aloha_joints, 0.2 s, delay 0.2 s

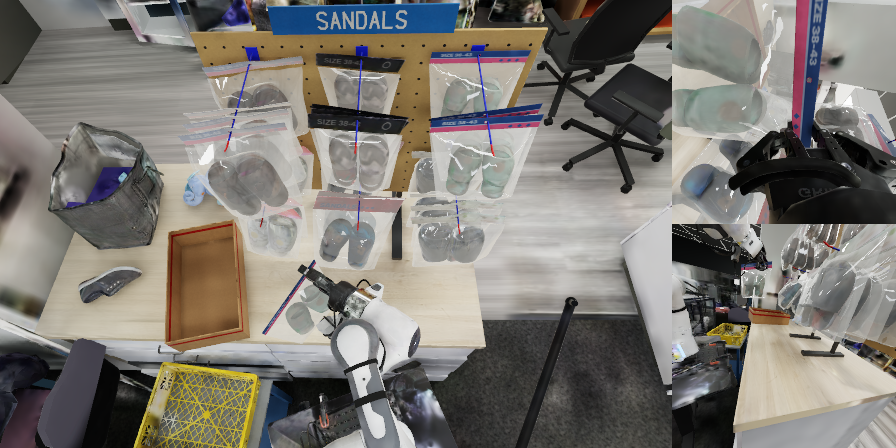R joints -3 -54 -10 -153 70 143 -8, 445 -11 469, 83 50 -25, 12 28 95, 35. Camera 10 -1 1447, 48 -12 -87, -35 -94 -6
[-0.045, -0.946, -0.180, -2.677, 1.214, 2.490, -0.137, 0.40]

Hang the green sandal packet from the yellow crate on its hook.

[-0.143, -0.983, -0.212, -2.622, 1.138, 2.457, -0.036, 0.00]
